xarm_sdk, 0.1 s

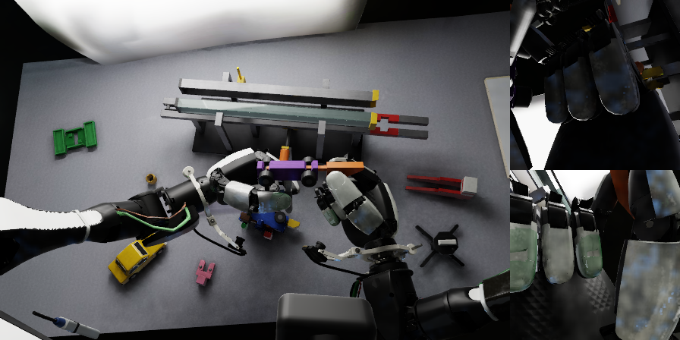R 327 -16 233, 59 3 81, -81 -3 59, 14, tips 48 92 67, 50 53 72, 23 76 8, 36 74 -7, 49 74 -22. L 296 51 200, -3 -76 65, 72 -47 -51, 10, tips 27 -96 61, 26 -60 64, 13 -81 2, 28 -79 -10, 44 -78 -23. Camera 142 22 852, 28 12 -95, 7 -99 -11
right.set_servo_cartesian([326.8, -16.1, 232.7, 36.3, 0.2, 92.3])
right.set_gripper_position(124)
right.move_thumb(48.3, 91.9, 66.7)
right.move_index(49.7, 53.3, 71.6)
right.move_middle(23.2, 75.7, 8.3)
right.move_ring(35.7, 74.4, -7.2)
right.move_little(48.9, 74.5, -22.2)
left.set_servo_cartesian([296.5, 50.7, 199.8, -37.9, 34.2, -146.4])
left.set_gripper_position(85)
left.move_thumb(27.1, -96.4, 61.3)
left.move_index(25.8, -59.5, 64.0)
left.move_middle(12.8, -80.7, 2.5)
left.move_ring(28.3, -79.3, -10.2)
left.move_little(44.1, -78.0, -23.0)

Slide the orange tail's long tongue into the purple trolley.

right.set_servo_cartesian([325.6, -5.8, 232.7, 36.2, 0.0, 93.1])
right.set_gripper_position(0)
right.move_thumb(48.4, 92.2, 66.7)
right.move_index(49.7, 53.1, 71.7)
left.set_servo_cartesian([296.7, 50.4, 199.9, -37.9, 34.2, -146.4])
left.set_gripper_position(0)
left.move_thumb(27.2, -96.8, 61.3)
left.move_index(25.8, -59.7, 63.9)
left.move_ring(28.4, -79.3, -10.2)
